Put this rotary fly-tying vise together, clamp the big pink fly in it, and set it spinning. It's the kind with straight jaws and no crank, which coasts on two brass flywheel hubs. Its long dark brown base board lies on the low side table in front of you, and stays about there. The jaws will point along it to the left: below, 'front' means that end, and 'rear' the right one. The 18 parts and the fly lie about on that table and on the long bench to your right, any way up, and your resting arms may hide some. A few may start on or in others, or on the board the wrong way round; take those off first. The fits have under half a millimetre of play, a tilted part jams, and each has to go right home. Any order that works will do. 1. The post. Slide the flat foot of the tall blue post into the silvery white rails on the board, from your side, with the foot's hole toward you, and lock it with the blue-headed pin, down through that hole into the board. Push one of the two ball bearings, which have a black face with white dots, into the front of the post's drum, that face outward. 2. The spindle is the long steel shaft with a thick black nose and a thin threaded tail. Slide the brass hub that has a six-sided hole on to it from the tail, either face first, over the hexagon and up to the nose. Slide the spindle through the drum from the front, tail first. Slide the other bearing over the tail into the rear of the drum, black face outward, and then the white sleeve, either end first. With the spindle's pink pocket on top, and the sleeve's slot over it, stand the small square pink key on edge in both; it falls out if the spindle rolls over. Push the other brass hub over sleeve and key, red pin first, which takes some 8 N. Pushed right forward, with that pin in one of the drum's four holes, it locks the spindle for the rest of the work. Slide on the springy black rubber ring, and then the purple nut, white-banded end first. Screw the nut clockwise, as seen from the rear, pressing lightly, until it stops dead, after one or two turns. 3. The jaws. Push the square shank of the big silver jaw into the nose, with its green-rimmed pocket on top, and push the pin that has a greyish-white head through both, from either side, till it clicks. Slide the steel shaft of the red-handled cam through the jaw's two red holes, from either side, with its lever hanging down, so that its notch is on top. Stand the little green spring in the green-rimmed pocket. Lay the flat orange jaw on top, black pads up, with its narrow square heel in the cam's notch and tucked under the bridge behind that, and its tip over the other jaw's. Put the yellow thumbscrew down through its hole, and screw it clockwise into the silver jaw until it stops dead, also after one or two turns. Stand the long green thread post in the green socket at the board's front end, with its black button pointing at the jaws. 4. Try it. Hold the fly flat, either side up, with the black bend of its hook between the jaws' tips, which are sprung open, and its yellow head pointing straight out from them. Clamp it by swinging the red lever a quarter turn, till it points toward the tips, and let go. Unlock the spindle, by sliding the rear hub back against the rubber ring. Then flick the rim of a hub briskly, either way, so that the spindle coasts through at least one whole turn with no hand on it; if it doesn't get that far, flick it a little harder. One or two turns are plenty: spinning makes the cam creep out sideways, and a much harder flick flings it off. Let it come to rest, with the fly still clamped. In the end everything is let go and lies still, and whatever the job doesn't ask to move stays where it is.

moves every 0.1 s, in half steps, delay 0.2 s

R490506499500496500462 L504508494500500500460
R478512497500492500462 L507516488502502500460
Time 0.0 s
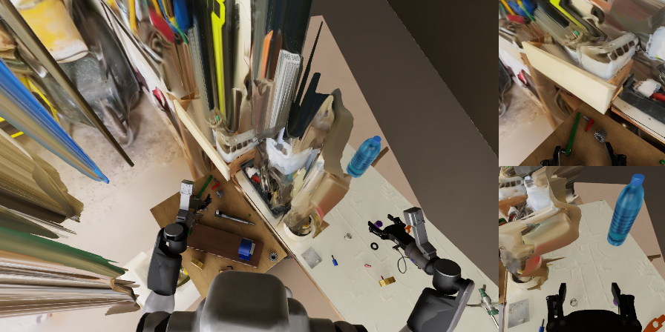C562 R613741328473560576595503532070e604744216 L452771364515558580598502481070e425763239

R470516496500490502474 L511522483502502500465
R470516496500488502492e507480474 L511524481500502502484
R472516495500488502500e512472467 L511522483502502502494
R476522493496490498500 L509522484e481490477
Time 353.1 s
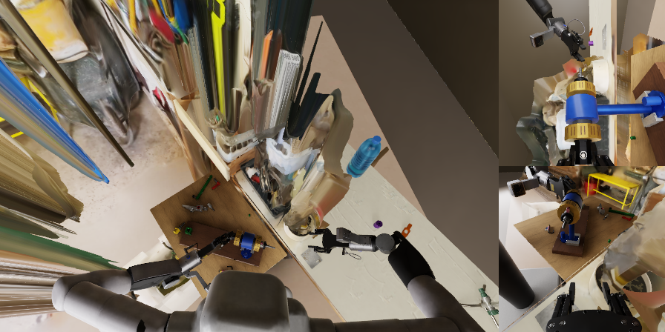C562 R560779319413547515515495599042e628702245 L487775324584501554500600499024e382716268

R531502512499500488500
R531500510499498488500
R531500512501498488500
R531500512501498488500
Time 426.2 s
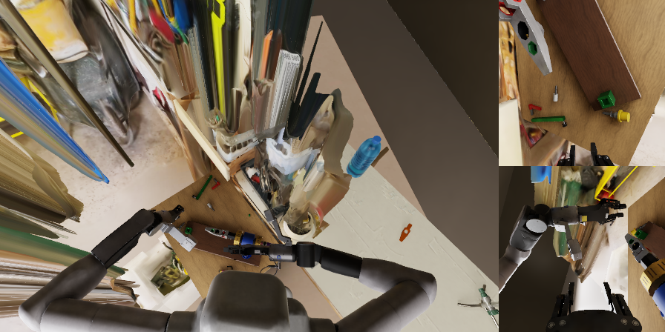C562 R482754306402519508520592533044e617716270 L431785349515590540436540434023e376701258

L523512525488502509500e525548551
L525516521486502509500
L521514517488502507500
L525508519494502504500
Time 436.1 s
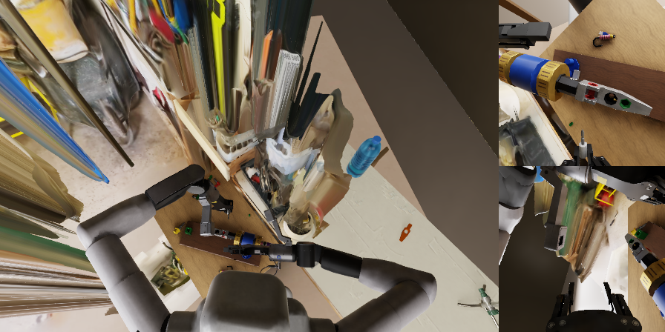C562 R482754306402519508520592533044e618716270 L483778347537592492407538502011e403692302

L527498485497518488490
L515498485500510492490
L507498484500506496490
L503496482500506496490
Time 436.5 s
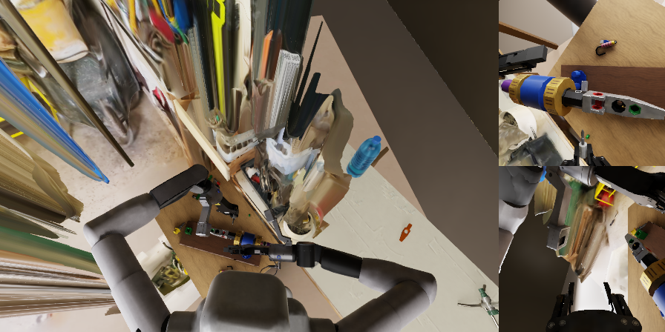C562 R482754306402519508520592533044e618716270 L488778343544588483413547516011e404695303

L501496484
L501496486500504498490
L503496486500504498490
L503496486500504496490
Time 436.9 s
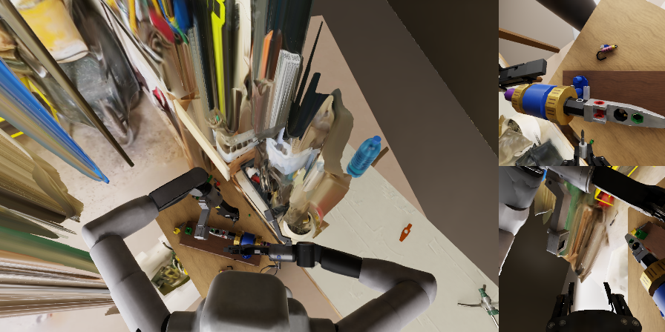C562 R482754306402519508520592533044e618716270 L489778339545587481415548519011e403696302

L502498492
Le502490502
Le504488504
hold
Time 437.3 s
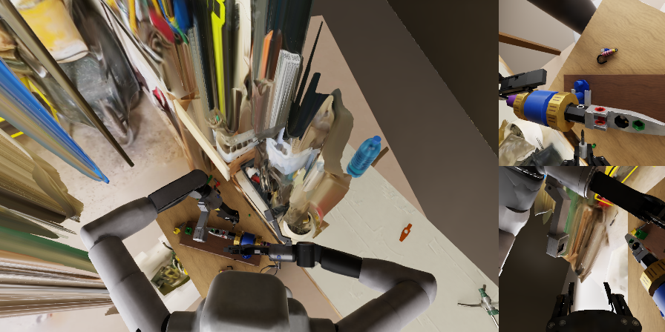C562 R482754306402519508520592533044e618716270 L489778337547586480416550520011e402696301

L502496502
L504496502
L504496500
L504498500
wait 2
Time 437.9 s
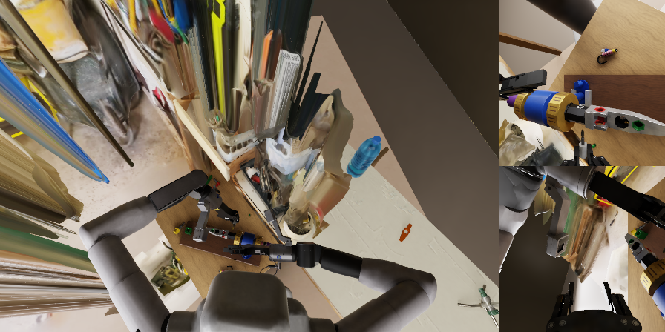C562 R482754306402519508520592533044e618716270 L489778337547586480416550520011e402695302

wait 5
L498500496496500500490
L497500490492498500490
L495504486490498503490
L496504490494500502490
L496502498
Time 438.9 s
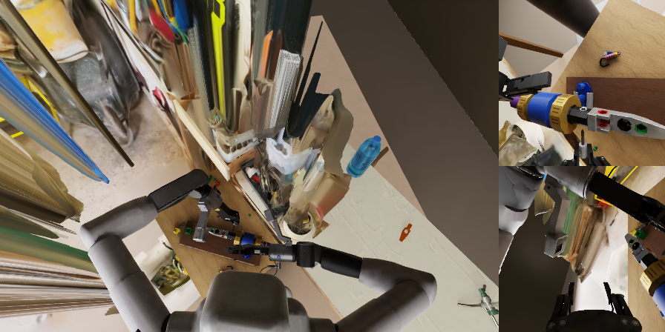C562 R482754306402519508520592533044e618716270 L489778335547586478416551518011e402695302

hold
hold
hold
hold
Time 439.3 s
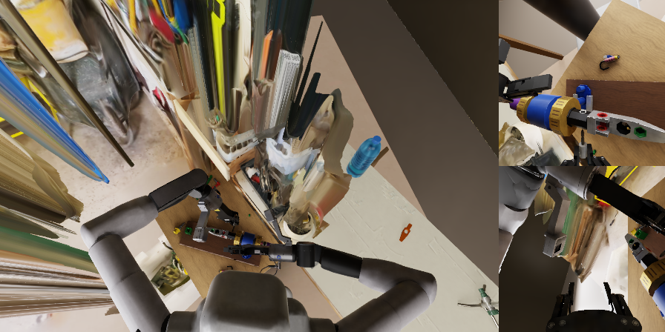C562 R482754306402519508520592533044e618716270 L489778335546586476415550517011e403694302

L498500494
L495500488
L496500490
L496500490
L496500490
L496500492
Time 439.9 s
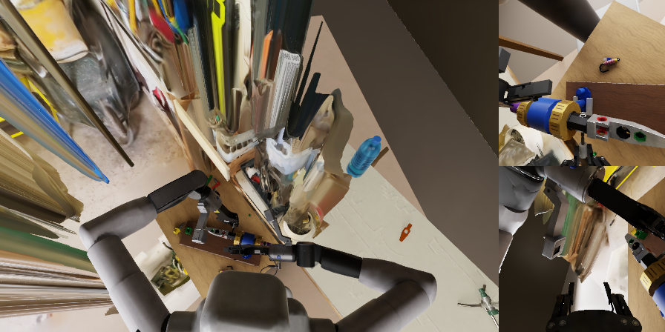C562 R482754306402519508520592533044e618716270 L488778333546585476415550517011e402694301

L498500496
hold
hold
L498498494
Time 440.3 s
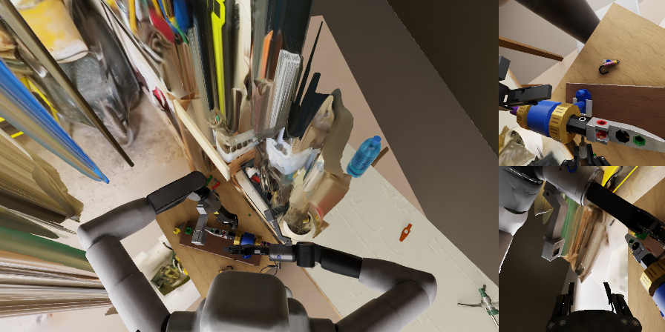C562 R482754306402519508520592533044e618716270 L488778332546586476415550517011e401694301

L495498488
L495498488
L495498488
L497498486
L497500486
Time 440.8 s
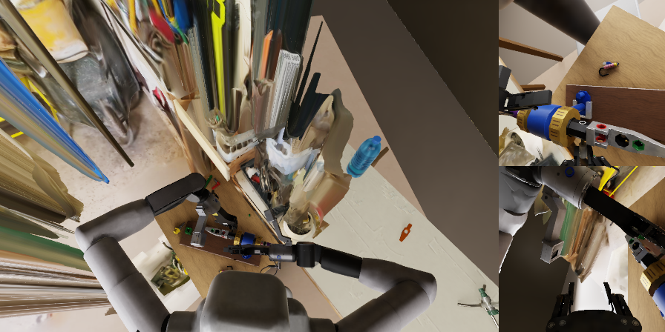C562 R482754306402519508520592533044e618716270 L487778330546586476415550517011e400694300

L497500490
L500500492
L500500492
L500500494
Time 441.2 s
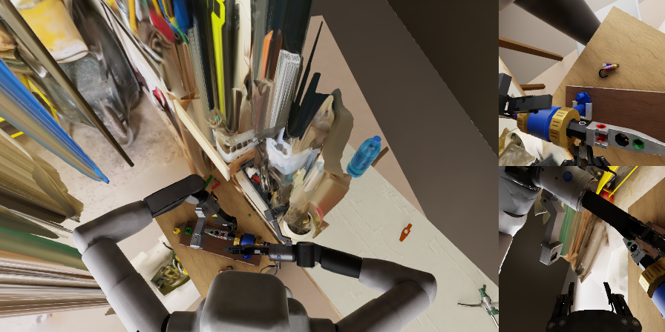C562 R482754306402519508520592533044e618716270 L487777330546586477415550517011e399693299

L500500494
L500500494
L500500494
L500500494
L500500494
L500500496
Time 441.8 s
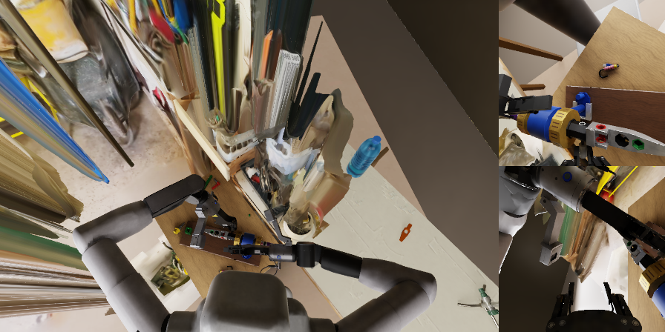C562 R482754306402519508520592533044e618716270 L487777329546586477415550517011e399693299

hold
hold
hold
L500500496
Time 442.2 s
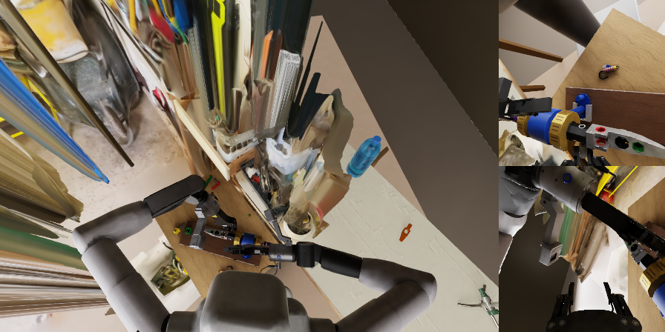C562 R482754306402519508520592533044e618716270 L487777329546586476415550517011e399693299

L498500494
L498498492
L498498492
L500500494
hold
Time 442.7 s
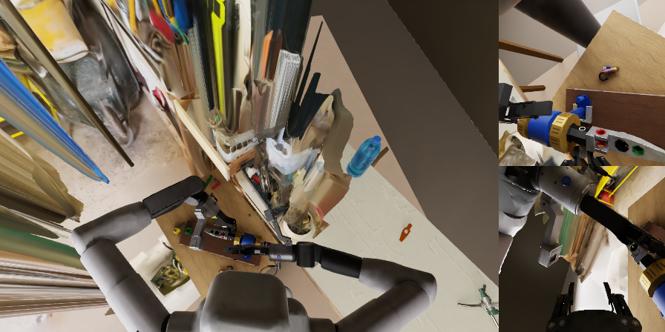C562 R482754306402519508520592533044e618716270 L487777328546586476415550517011e398693298

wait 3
L500500498
L500500500502500500514
L500500504502500500509
L500500504500500500506
L500500506
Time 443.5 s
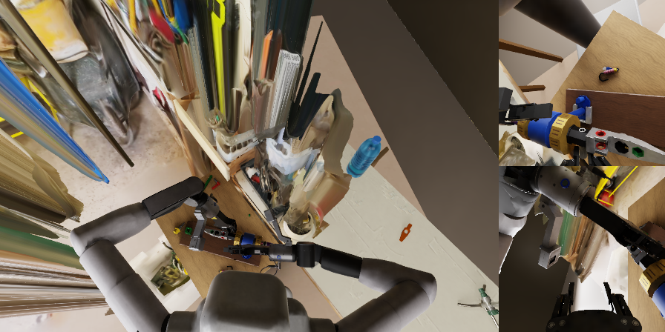C562 R482754306402519508520592533044e618716270 L486777327546586477415550518016e398693298

L502500504
L502500504
L502500504
L502500504
L502500504
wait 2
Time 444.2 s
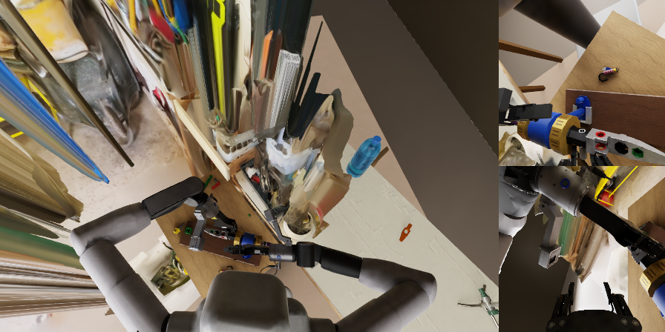C562 R482754306402519508520592533044e618716270 L486777327546586476415550518019e398693298

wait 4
L485476511
L471454519504500500500
L464474548518498501500
L467504564526498501500
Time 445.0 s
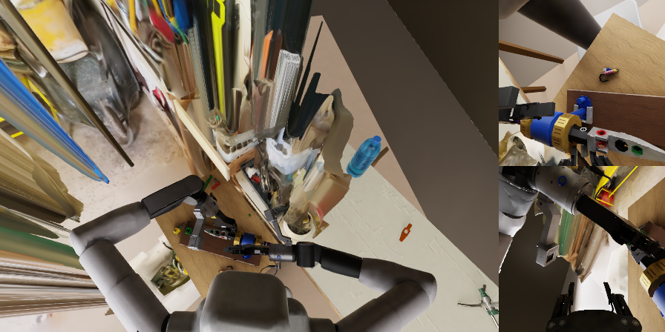C562 R482754306402519508520592533044e618716270 L485775328546586476415550518019e397693297

L478514547520498501500
L478520547520498501500
L479526557526500501500
L478524549522498501500
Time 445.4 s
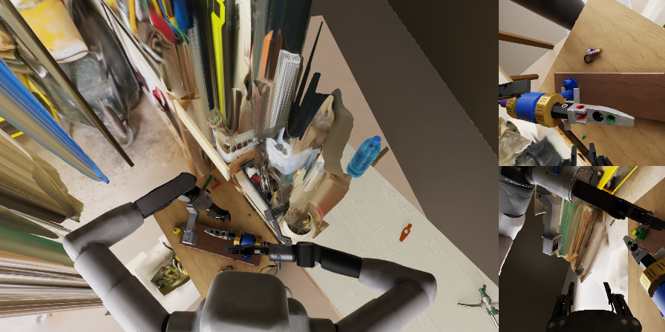C562 R482754306402519508520592533044e618716270 L479775339545589490415546525019e394693295

L480524547520502503500
L477528557524506503500
L479526553520506503500
L481528551518510505500e511502511
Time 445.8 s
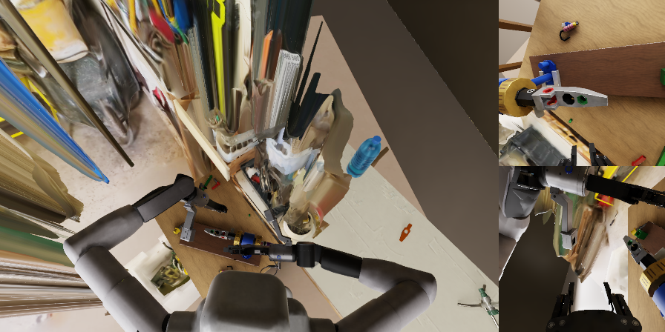C562 R482754306402519508520592533044e618716270 L475780350544590505415539534019e394697294

L479530559522514505500e515500517
L479526551518512507500
L477526551514512507500
L479530557514518509500
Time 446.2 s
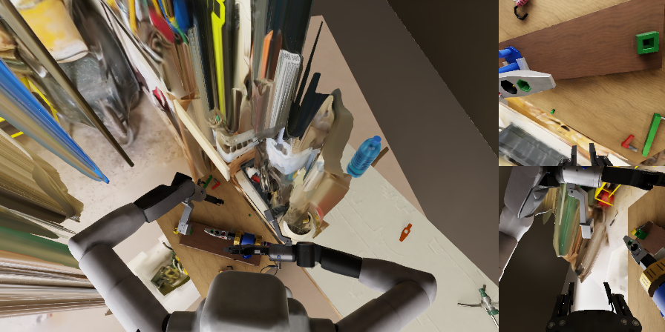C562 R482754306402519508520592533044e618716270 L471786362542590516417531546019e396698296

L477530551512516509500
L479530551509518512500
L475534557509522514500
L480526549507516512500
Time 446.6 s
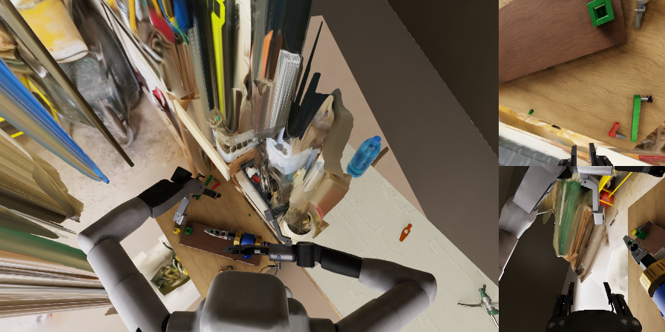C562 R482754306402519508520592533044e618716270 L467791372539590519422521559019e401699300

L478522545505516514500
L480520545505518514500
L482518543505514512500
L486514533502510508500
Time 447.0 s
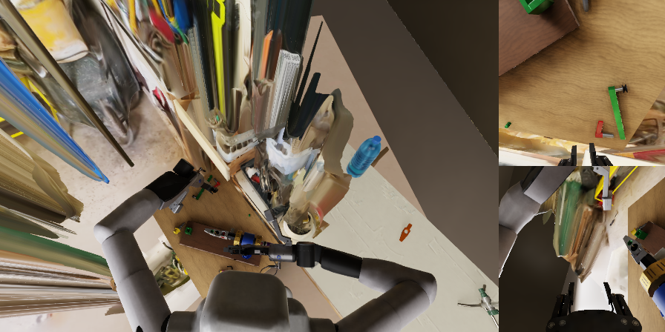C562 R482754306402519508520592533044e618716270 L463797382534592518430512570019e410700307

L491518520502508506500
L495520514502504506500
L498520508500504504500
L498516508
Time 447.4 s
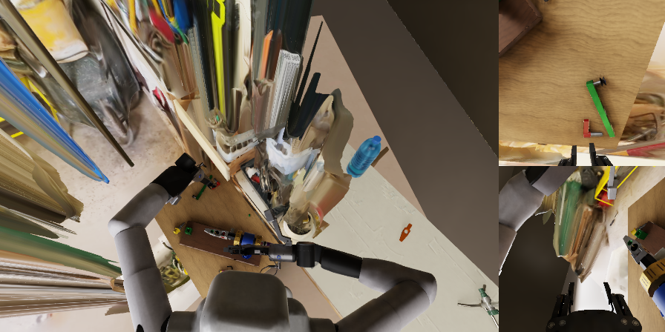C562 R482754306402519508520592533044e618716270 L461799388531594518434507575019e418701311

L496514508
L496514508500502504500
L498516506
L500512506
